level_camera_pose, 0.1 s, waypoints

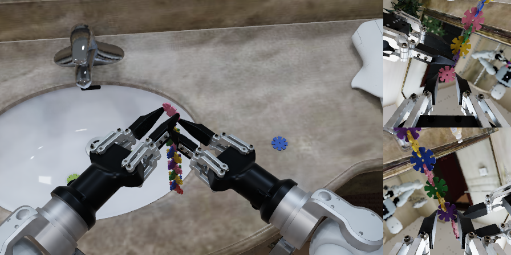R -21 685 420, -77 0 64, -59 -37 -71, 31. L -36 649 418, 63 1 77, -72 38 58, 31. Camera 963, 0 85 52, 100 0 0
R495671355423500564441463429031 L491662355563501577428538558031

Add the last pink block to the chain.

R495671355423499564442462428017 L491663355564498577429538559018
